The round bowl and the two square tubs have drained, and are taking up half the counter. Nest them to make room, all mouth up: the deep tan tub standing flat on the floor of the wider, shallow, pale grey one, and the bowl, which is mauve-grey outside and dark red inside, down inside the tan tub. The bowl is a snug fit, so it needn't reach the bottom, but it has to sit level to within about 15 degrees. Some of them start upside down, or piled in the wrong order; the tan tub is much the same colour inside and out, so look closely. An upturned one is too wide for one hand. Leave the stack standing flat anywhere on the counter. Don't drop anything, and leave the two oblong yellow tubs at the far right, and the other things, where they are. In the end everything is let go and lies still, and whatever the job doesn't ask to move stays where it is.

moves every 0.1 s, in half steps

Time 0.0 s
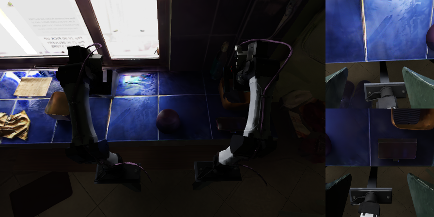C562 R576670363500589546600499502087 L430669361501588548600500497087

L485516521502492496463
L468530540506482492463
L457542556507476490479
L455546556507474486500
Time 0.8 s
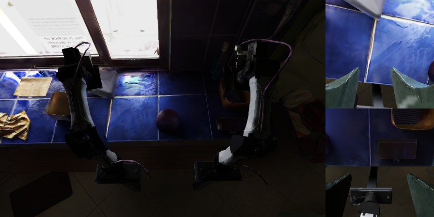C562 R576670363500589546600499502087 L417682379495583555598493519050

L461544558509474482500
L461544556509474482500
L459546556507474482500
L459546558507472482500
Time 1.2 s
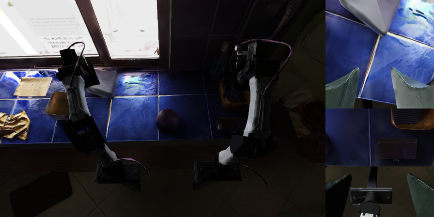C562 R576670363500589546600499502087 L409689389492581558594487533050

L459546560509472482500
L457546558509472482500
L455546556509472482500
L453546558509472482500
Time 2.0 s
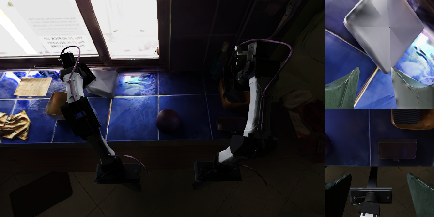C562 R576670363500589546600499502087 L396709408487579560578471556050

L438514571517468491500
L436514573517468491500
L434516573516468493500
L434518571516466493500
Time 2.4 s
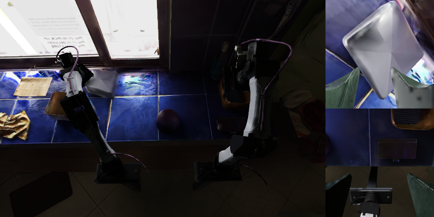C562 R576670363500589546600499502087 L389716418483577561567463565050

L434518569514466493500
L434518571514466493500
L434514569516468493500
L447504551514476497500
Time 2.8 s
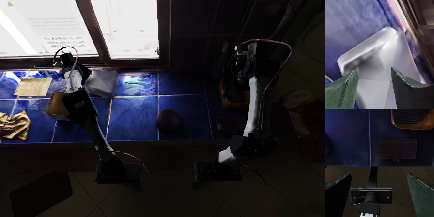C562 R576670363500589546600499502087 L382723428478576561555458572050

L452498541512478497500
L454492542512480499500
L454492540512482499500
L460498532510484499500
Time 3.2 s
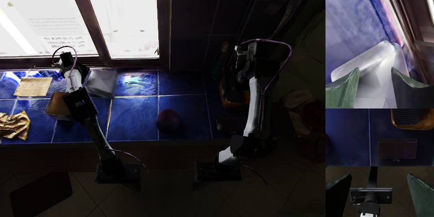C562 R576670363500589546600499502087 L378726433475574562548454575050

L465500524508484500500
L467496522506486500500
L467490522508488502500
L469488520508490502500
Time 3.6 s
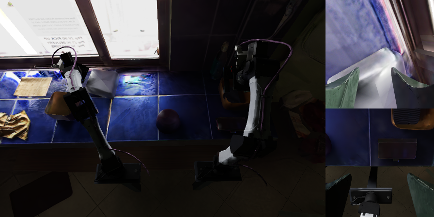C562 R576670363500589546600499502087 L375728436473574562543452576050

L469492518506490502500
L469492520506490502500
L473492513504492502500
L476490507504494502500
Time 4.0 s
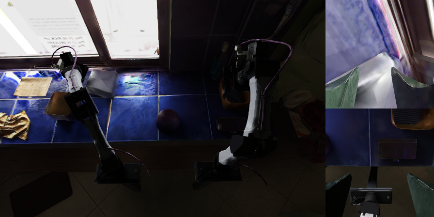C562 R576670363500589546600499502087 L374729438472574562541451577050

L478488505504494502500
L478484507504496504500
L480484507504496504500
L480486507504496504500
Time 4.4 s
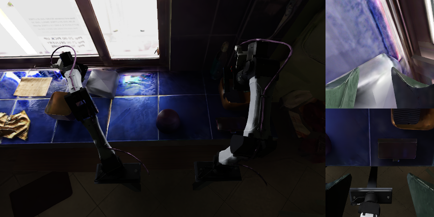C562 R576670363500589546600499502087 L374728438472573562540451577050

L484492503
L488496501
L494500500
hold
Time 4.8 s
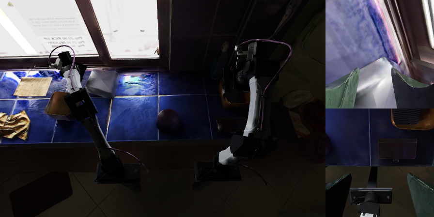C562 R576670363500589546600499502087 L371727438470572562540450577050

hold
hold
R485518515508486496460 L504526498
R472534531514472495460 L506554496
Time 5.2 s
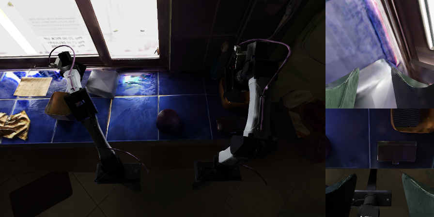C562 R575672366499587549600498505059 L371728440469570564540449576050

R458546536518460493460 L513580489
R454542532521454491460 L521588481492500496500
R450540531523452491460 L533554484
R450540531523450491478 L547532485
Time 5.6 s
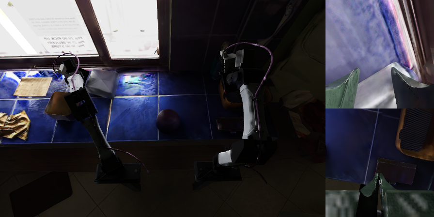C562 R570680372493582557597493522001 L371738438469571563540450577050

R450542531521450491500 L563512483494500494500
R450542531521450491500 L583490486496500494500
R450540531523452491500 L605490486492500492500
R452536529523452491500 L617490486493500490500
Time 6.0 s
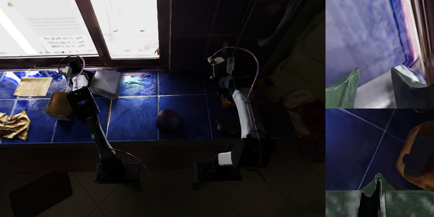C562 R562690380481575564588483545000 L380741436469574559536451580050

R461524518516462493500 L599488487495502490500
R463520516514464495500 L595488481493500490500
R463520522516464495500 L595488477493498490500
R463524522516464495500 L595488477493498490500
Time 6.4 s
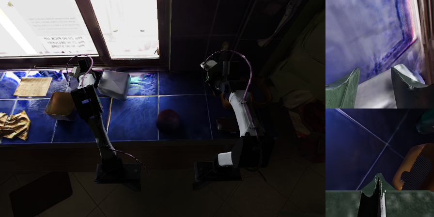C562 R558694385473570566578476557000 L392741434472578556533453582050

R461532522514464495500 L607488478493498490500
R461536524514464495500 L609488476493498490500
R461540524512464495500 L605486476493496490500
R459542524512462493500 L605486476493496490500
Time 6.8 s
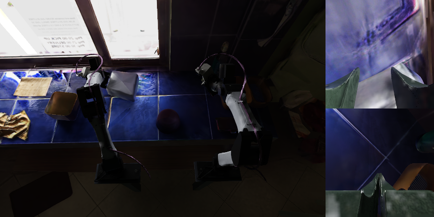C562 R553699389465565567568468566000 L406742433474581552530455584049

R459542526512462493500 L606486474493496488500
R459540524512462495500 L602486473493496490500
R459542522512464495500 L604486474493496490500
R459540522514462495500 L604486474495496490500
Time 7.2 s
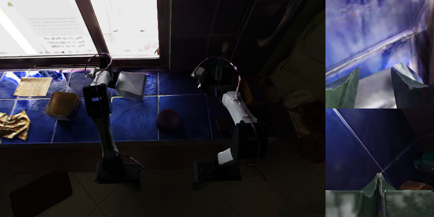C562 R549705395456561566555460573000 L421742431477585548526458587049

R459540520512462495500 L602486473495496490500
R459542522512462495500 L602486471493496488500
R457542524514462495500 L602486471493494488500
R457540520514462495500 L599484475495496488500
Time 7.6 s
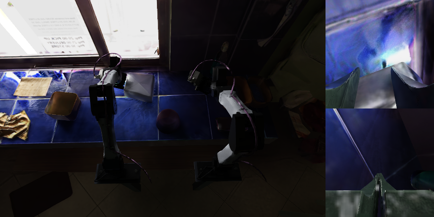C562 R544710400447557563541452578000 L434743428480588543522462590049

R457540518514462495500 L603484480495496488500
R457540520514462493500 L607484480495496488500
R457540520514462495500 L603482486497496488500
R457538522516462495500 L603482490499496488500
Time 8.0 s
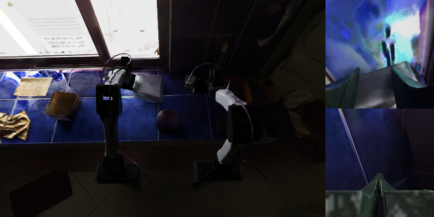C562 R539718403440556557526446580000 L449743424484591538519466592049

R456532528518460495500 L601484491499494488500
R456524528518462495500 L593488493497494488500
R454516536522462495500 L589496493497494490500
R456504540526464497500 L581502492495496490500
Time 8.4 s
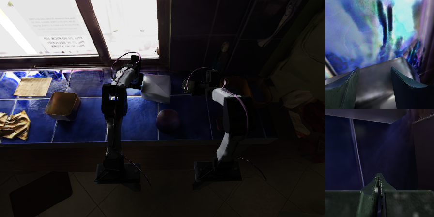C562 R535726406433555549511441580000 L462741423487593535515467593049

R460502538524466497500 L571504490495496490500
R466500528520472499500 L558502493496498492500
R468498528518474499500 L540500494498498494500
R469496526518476501500 L528498494
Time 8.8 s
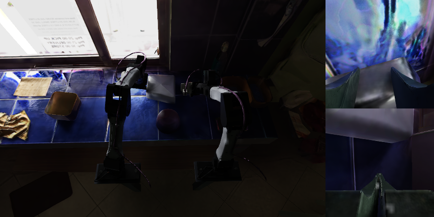C562 R531729410428553545500436577000 L468741423488593534512467594049

R471496524516478501500 L522500493
R473496521514480501500 L520500493
R473494523514482501500 L520500493
R475494521512482501500 L520500493
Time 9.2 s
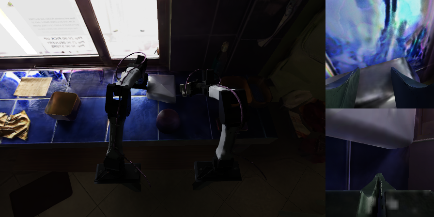C562 R529731412426552542494432573000 L469741423488593534511468594049

R475496519510482501500 L518500493
R477496517510484503500 L512500495
R481494513508488502500 L508500496
R483490509506490502500
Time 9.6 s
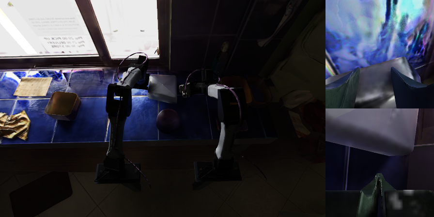C562 R528732413424552539489431572000 L471741422489594534512468594049

R485488511506492504500
R485486511506494504500
R485490509504494504500
R488490507504496502500
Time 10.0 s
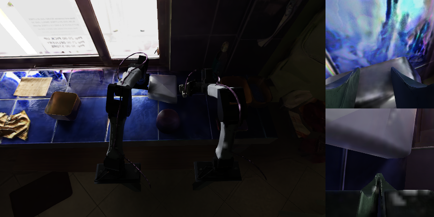C562 R527731414423551538489430570000 L471741422490594533512468594049

R492492506
R496496502
hold
hold
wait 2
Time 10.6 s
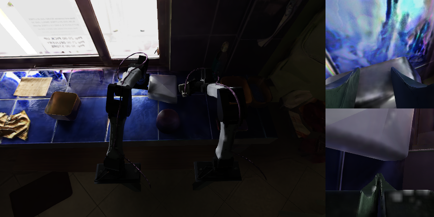C562 R526731414422550538488429570000 L471741422490594533512468594049

L487470489505514490460
L473442481511526483460
L464412470515538475468
L449378473522540471490
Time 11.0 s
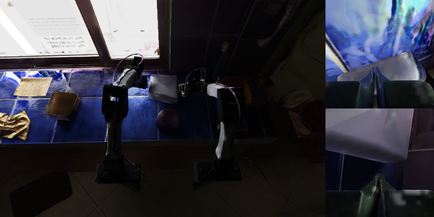C562 R526731414422550538488429569000 L470740419500594534518467593001

L463396486522574499500
L485436489523608527500
L498472492521636551500
L502480498523648561500
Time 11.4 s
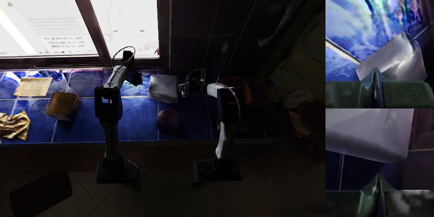C562 R526731414422550538488429569000 L465727417511591540562462569000

L500492504524652567500
L496504502522654571500
L490506503522654573500
L486502507524654575500
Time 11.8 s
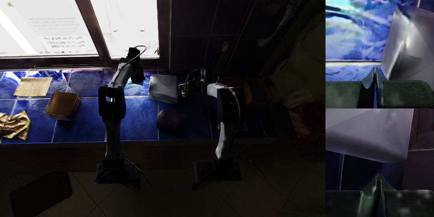C562 R526731414422550538488429569000 L466727416513591539599485502000

L483498511526654576500
L483496513526654576500
L481496513528652578500
L479496511528652578500
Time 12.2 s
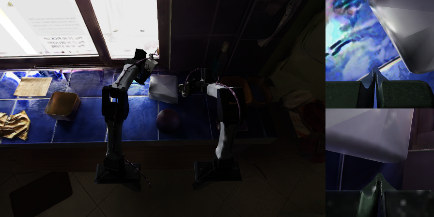C562 R526731414422550538488429569000 L467730416514591538572517432000

L480492505529620550500
L483472511533590518500
L489460509532566494500
L492462506529554480500
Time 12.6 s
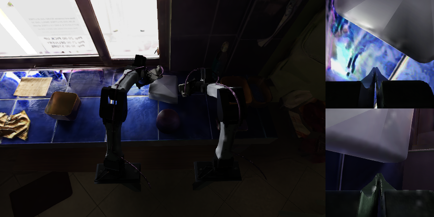C562 R526731414422550538488429569000 L466732417521589541534533412000

L494472502525550473500
L500478496522548469500
L506480494522550467500
L510476495524550467500
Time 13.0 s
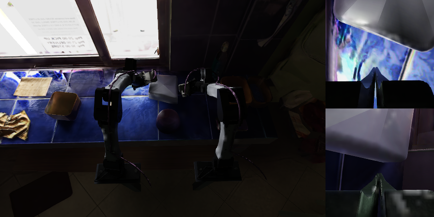C562 R526731414422550538488429569000 L465733417544580542518538409000

L510470495526550465500
L512468495526550465500
L512472495528548463500
L512480495526548463500
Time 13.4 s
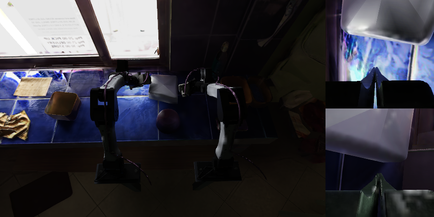C562 R526731414422550538488429569000 L466730418564567538505546411000

L511494491524548463500
L509506488522550463500
L506502494517536473500
L506482506519524481500
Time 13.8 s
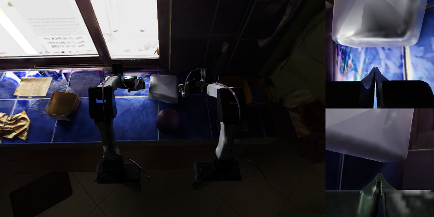C562 R526731414422550538488429569000 L467734415579555527495549413000

L505468510517512487500
L501470512513508491500
L498480508508504492500
L495482510508502494500
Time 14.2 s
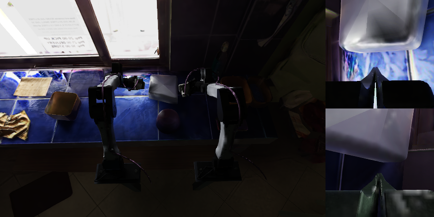C562 R526731414422550538488429569000 L468732416582552526493553416000

L494488508506500494500
L492492506
L496496502
hold
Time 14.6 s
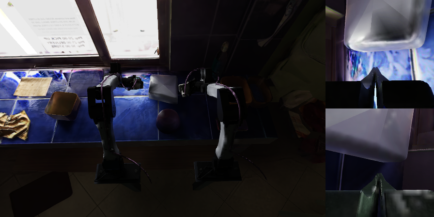C562 R526731414422550538488429569000 L467731417583549527494556417000

hold
hold
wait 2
L500502496
R500520492 L510528497
